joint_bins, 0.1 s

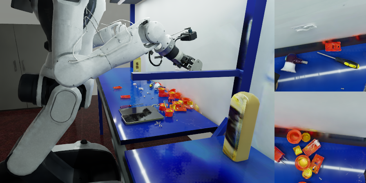R joints -89 -73 91 -126 -75 2 64, 460 -259 190, 81 8 -59, 12 -99 3, 120. L joints 88 -58 -82 -127 63 16 -56, 461 247 214, 81 -11 -57, -15 -99 -1, 120. Camera 29 -947 324, 26 92 -29, 96 -27 1

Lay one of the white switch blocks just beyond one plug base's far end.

128 128 128 128 128 128 128 255 129 130 128 124 127 131 113 171
